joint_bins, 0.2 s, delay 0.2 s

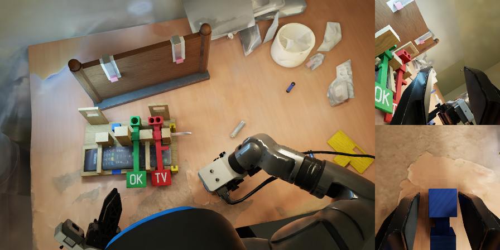R joints -12 -56 29 -22 3 15 61, 155 -103 12, -9 59 -80, 99 14 -1, 37. L joints 23 31 -5 -22 -81 10 -41, 198 91 129, 73 -61 29, -49 -19 85, 32. Camera 90 -14 687, 32 -14 -94, -40 -92 0

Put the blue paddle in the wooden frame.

128 128 128 129 128 127 129 0 128 128 128 128 128 128 128 99
